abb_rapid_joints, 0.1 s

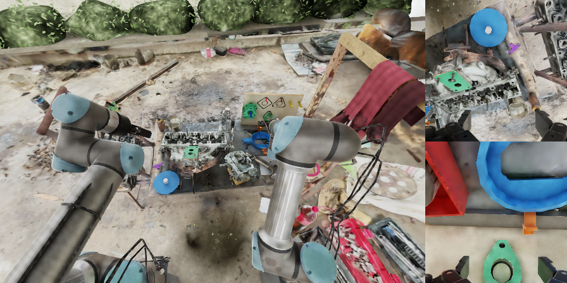R joints 72 -53 110 -199 -84 -7, 756 -384 97, 78 -14 -61, 16 99 -3, 88. L joints 75 -110 113 -124 -95 8, 480 285 376, 48 -23 -85, 42 91 0, 82. Camera -43 26 924, 63 -4 -77, -8 -100 -2
T_ROB_R: MoveAbsJ [71.6,-52.8,109.5,-198.7,-83.7,-6.9], vmax, fine, tool0;
T_ROB_R: g_MoveTo 87.6;
T_ROB_L: MoveAbsJ [74.7,-110.4,113.1,-124.1,-95.5,8.2], vmax, fine, tool0;
T_ROB_L: g_MoveTo 82.4;

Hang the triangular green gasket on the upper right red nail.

T_ROB_R: MoveAbsJ [71.8,-57.2,114.2,-204.9,-81.9,-3.9], vmax, fine, tool0;
T_ROB_R: g_MoveTo 87.2;
T_ROB_L: g_MoveTo 81.8;
